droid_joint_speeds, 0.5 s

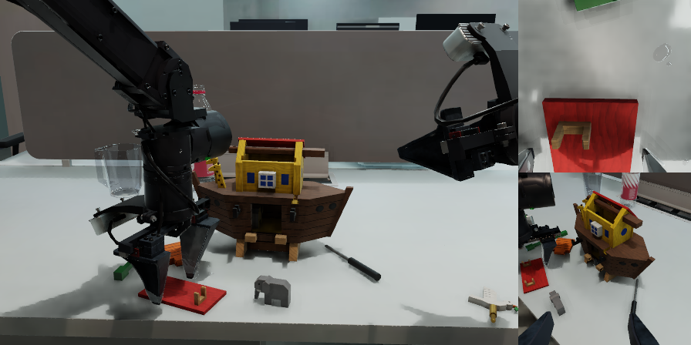R joints 14 34 26 -11 -26 -10, 244 -170 205, 71 62 -33, 66 -75 0, 49. L joints -32 113 77 -53 -1 -99, 306 110 20, 0 1 -100, 92 -40 -1, 69. Camera -223 -18 306, 96 4 -26, 4 -100 0

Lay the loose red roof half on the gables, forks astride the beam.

[0.00, 0.00, 0.00, 0.00, 0.00, 0.00, 0.43, 0.00, 0.04, -0.02, 0.05, 0.00, 0.00, 0.26]
